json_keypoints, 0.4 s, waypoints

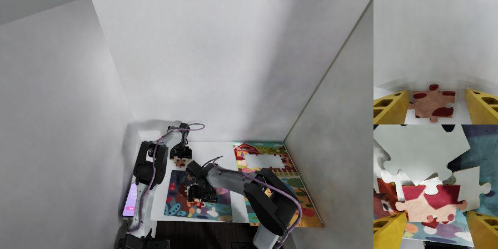R 194 -11 18, -6 10 -99, 0 -99 -10, 73. L 429 94 15, 8 -2 -100, 0 -100 2, 66. Camera -97 28 821, 71 4 -71, 3 -100 -3
{"right": {"points": [200.9, -23.4, 137.5, 194.0, 35.4, 23.2, 193.7, -57.2, 13.5]}, "left": {"points": [419.2, 96.9, 134.1, 428.9, 51.0, 15.6, 428.9, 137.0, 13.5]}}

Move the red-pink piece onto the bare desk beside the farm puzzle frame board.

{"right": {"points": [204.7, -23.8, 137.2, 198.9, 22.2, 22.2, 196.6, -39.7, 14.6]}, "left": {"points": [417.9, 97.7, 134.7, 429.1, 51.4, 16.4, 428.5, 138.0, 14.1]}}
